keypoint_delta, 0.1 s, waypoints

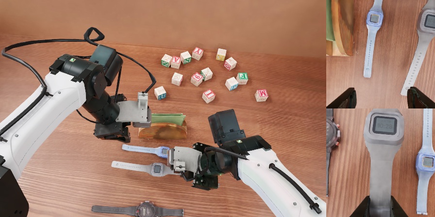R 71 713 222, -53 84 8, 5 -6 100, 16. L -80 641 302, 35 94 -5, 0 -6 -100, 44. Camera 805, 2 87 50, 100 -2 0

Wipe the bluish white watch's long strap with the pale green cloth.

R502546480497496506495500474 L469478460476511512480505504
